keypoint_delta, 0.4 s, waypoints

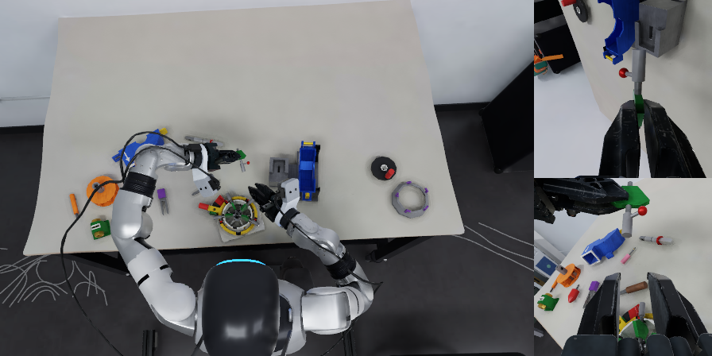R -34 903 298, -69 21 69, 67 54 50, 20. L -81 871 366, 74 62 27, -66 74 10, 5. Camera 1051, -1 94 34, 100 1 0

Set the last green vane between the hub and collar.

R540557490454500396435492430 L519505477455540468455555470
